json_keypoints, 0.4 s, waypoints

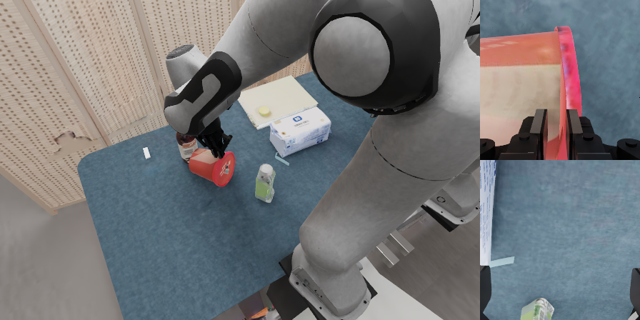R 260 -88 237, -6 36 -93, -99 -10 3, 85. L 404 333 145, -18 -12 -98, -83 -52 22, 12. Camera -70 548 793, 51 -32 -80, -53 -85 0
{"right": {"points": [267.2, -130.7, 348.4, 311.9, -82.8, 235.0, 207.5, -92.9, 238.1]}, "left": {"points": [425.1, 347.8, 261.7, 390.4, 325.1, 148.0, 416.7, 341.7, 141.1]}}

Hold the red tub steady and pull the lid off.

{"right": {"points": [267.0, -130.8, 348.5, 311.7, -82.7, 235.2, 207.3, -92.9, 238.3]}, "left": {"points": [373.0, 437.0, 289.5, 323.3, 382.3, 194.5, 336.8, 392.6, 183.6]}}
